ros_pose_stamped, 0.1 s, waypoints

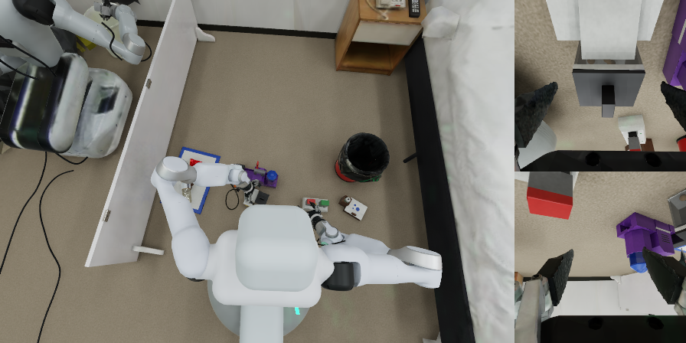R 304 -225 166, 69 30 -66, -35 94 6, 69. L 350 40 107, -14 -38 -91, 94 -34 0, 101. Camera 29 30 1491, 32 1 -95, 5 -100 0
right_pose: {position: {x: 0.3035, y: -0.2246, z: 0.1662}, orientation: {x: -0.148, y: 0.898, z: 0.101, w: 0.402}}
right_gripper: {position: 0.0694}
left_pose: {position: {x: 0.3502, y: 0.0396, z: 0.1069}, orientation: {x: 0.801, y: 0.561, z: -0.173, w: 0.119}}
left_gripper: {position: 0.1007}

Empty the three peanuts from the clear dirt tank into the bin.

right_pose: {position: {x: 0.3108, y: -0.1642, z: 0.1762}, orientation: {x: -0.249, y: 0.862, z: 0.156, w: 0.413}}
right_gripper: {position: 0.1010}
left_pose: {position: {x: 0.3455, y: 0.0344, z: 0.1369}, orientation: {x: 0.801, y: 0.558, z: -0.178, w: 0.123}}
left_gripper: {position: 0.0605}
